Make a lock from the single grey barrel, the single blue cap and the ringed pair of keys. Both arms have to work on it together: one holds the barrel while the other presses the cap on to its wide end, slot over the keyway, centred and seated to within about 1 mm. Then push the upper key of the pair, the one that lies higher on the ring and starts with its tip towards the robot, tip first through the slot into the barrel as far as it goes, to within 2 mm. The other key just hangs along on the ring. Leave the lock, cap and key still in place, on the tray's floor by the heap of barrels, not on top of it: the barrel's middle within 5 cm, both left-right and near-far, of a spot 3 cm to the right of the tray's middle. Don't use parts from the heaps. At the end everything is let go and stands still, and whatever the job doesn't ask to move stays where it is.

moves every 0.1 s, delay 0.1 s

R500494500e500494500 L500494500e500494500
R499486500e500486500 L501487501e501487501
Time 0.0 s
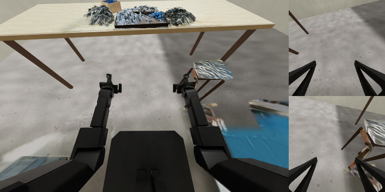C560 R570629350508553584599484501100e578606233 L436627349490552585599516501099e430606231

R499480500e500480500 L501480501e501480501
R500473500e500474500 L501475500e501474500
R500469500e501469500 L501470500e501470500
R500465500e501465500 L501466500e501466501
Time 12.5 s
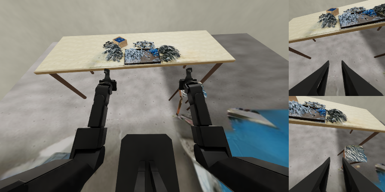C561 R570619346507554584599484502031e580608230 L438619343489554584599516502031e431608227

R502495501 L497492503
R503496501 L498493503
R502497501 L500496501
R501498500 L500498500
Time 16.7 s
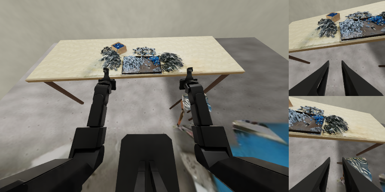C561 R573617351508553584599484501031e582606234 L439616349489553584599517502031e433606233

B520494502
B520494502
B520494503
B520494503
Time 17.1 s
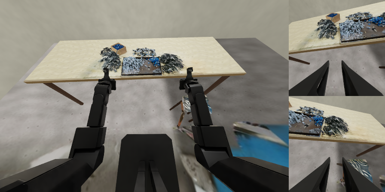C560 R574619354508553584599484500031e582609237 L440619353490553584599517501031e433609237

B520494502
B520494502
B520494502
B520494503
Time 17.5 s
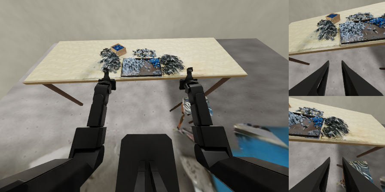C560 R566620353508553584599484501031e575609237 L433620352490553584599517502031e425609236

B520494503
B520494503
B520494502
B520494502
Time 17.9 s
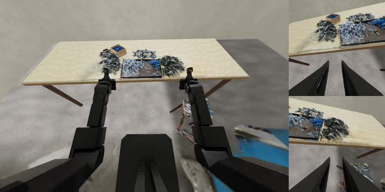C561 R573615354508553584599484501031e582604238 L440614353490553584599517502031e432604237

B520494502
B520494502
B520494502
B520494502
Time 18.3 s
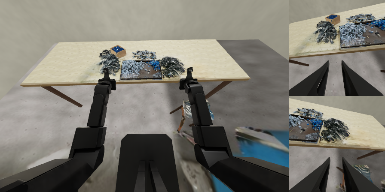C560 R572617352507553584599484502031e582606236 L438617349488553584599517503031e433607232

B520494503
B521494503
B521494502
B521494502
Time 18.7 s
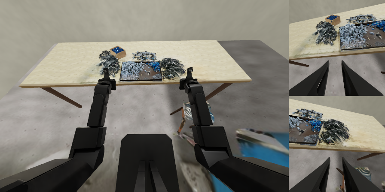C560 R573617354508553584599484501031e581607237 L439617353490553584599517501031e432607236

B520494502
B520494503
B520494503
B520494502
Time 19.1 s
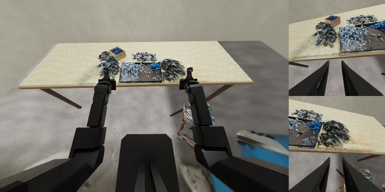C560 R572616352509553584599484500031e580605236 L439615353491553584599517500031e430605237

B520494502
B520494502
B520494502
B520494503
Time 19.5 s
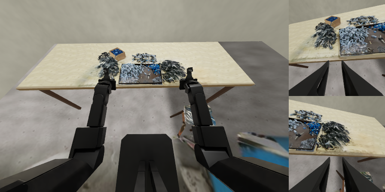C560 R574616351508553584599484500031e582605235 L440616350490553584599517501031e432605234

B520494503
B520494502
B520494502
B520494502
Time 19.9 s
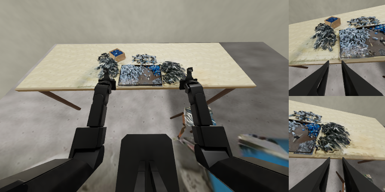C561 R571617355507553584599484502031e581606239 L437616352489553584599517503031e432606236

B520494503
B520494503
B520494502
B520494502
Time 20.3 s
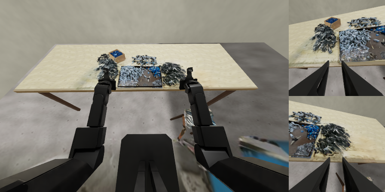C561 R572618352508553584599484501031e580607236 L438618351490553584599517502031e431607234

B520494502
B520494502
B520494503
B520494503
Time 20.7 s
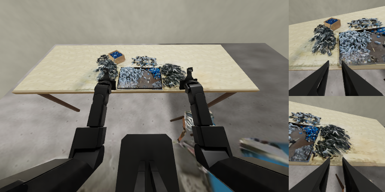C560 R573612355507553584599484502031e583601239 L440611353489553584599517502031e434601237

B520494503
B520494502
B520494502
B520493502
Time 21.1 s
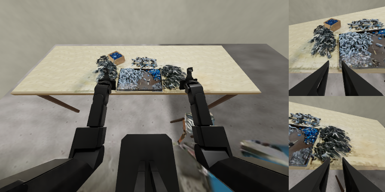C560 R575619352508553584599484501031e584609236 L442619351490553584599517501031e435609235

B520493502
B520493502
B520494502
B520494502
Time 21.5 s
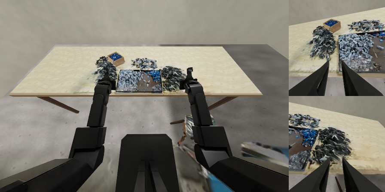C560 R577615356509553584599484499031e584604240 L444615357491553584599517500031e435604241

B520494503
B520494503
B520494503
B520494502
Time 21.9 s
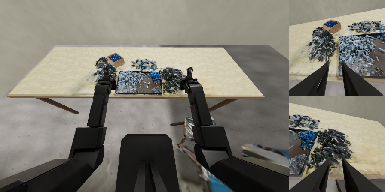C560 R572617353508553584599484501031e581607237 L438617351490553584599517502031e432607235

B520494502
B520494502
B520494503
B520494502
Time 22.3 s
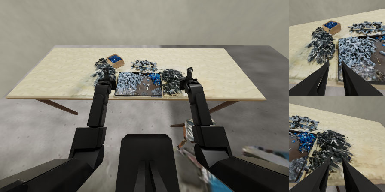C561 R572616351508553584599484501031e581605235 L438615350490553584599517502031e431605234

B520494502
B520494502
B520494503
B520494503
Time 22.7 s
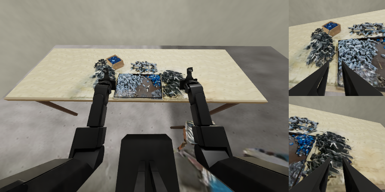C560 R572616352508553584599484501031e581605236 L438616351490553584599517502031e431605234

B520494503
B520494502
B520494502
B520494502
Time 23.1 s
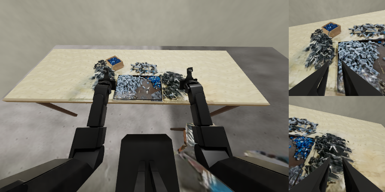C560 R574614352508553584599484501031e583604236 L440614350489553584599517502031e433604234

B520494502
B520494502
B520494503
B520494502
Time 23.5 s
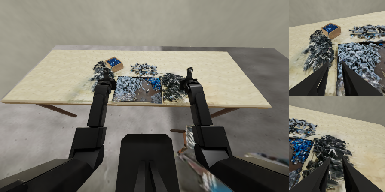C560 R574617352507553584599484502031e583606236 L440617349489553584599517502031e434606233

B520494503
B520494503
B520494502
B520494502
